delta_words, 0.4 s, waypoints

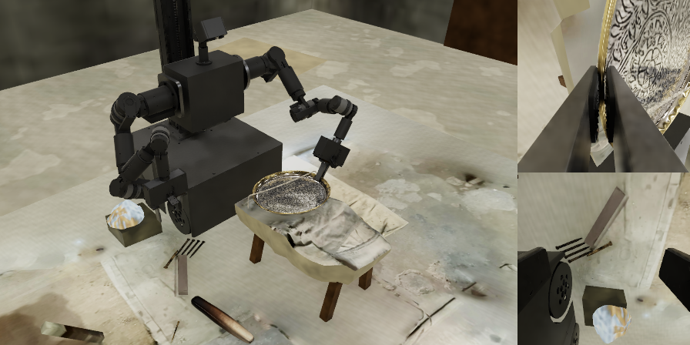R -335 1094 1331, 1 100 0, -75 1 -66, 86. L 250 1079 1543, -42 81 -41, -70 -58 -42, 3. Camera 1425, 0 56 83, 100 0 0

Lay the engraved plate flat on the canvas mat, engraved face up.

R right 0 L right 12 up 4 away 16 ccw 2 tipleft 2 close 3
